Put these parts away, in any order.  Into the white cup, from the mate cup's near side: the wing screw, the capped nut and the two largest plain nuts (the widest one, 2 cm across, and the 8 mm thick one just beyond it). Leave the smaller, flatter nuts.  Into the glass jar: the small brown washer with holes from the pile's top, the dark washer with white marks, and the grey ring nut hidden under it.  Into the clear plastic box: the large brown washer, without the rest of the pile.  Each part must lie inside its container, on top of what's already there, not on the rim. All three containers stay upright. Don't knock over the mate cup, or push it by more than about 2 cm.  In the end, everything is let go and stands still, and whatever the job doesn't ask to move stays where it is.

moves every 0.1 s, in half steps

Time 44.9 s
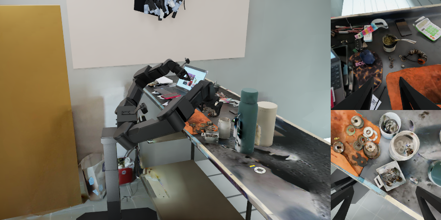C520 R561650646523593530579500439099e500626573 L542636772576564511513501401040e451636808

B520497500
B520497500
B520497500
B515498500
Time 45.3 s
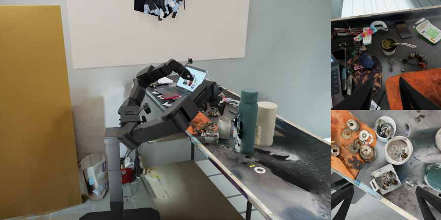C520 R566650646523593530579500439099e505626573 L547636772576564511513501401040e455636808

B511499500
B506499500
hold
hold
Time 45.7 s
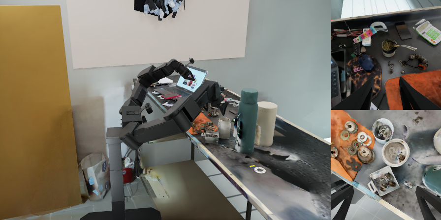C520 R568650646523593530579500439099e507626574 L549636772576564511513501401040e457636808

hold
hold
R498514518496504503460
R495528536491508509460
R490542557486506512461
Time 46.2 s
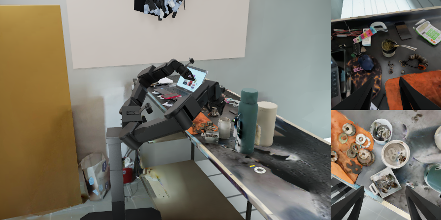C520 R569652650521594527575502434057e508624577 L549636772576564510513501401040e457636808

R485550569484506514481
R485558567482506514500e525466570
R486560563482506516500e527470574
R487556555480508515500
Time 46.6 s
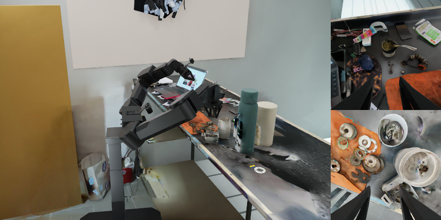C520 R567662662513598516569503428045e514619590 L549636772576564510513501401040e457636808

R486546559484508514500
R493536535489504509500
R497542526489504509500
R499540520490510511500
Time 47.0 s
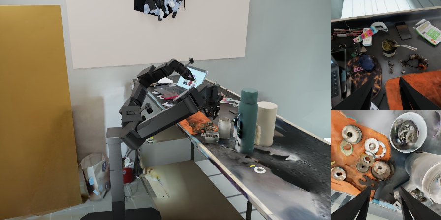C520 R565668670508599509565501424045e518617600 L548636772576564511513501401040e457636808

R496544528488508511500
R497532522491502507500
R499524510495502505500
R502524502497506506500
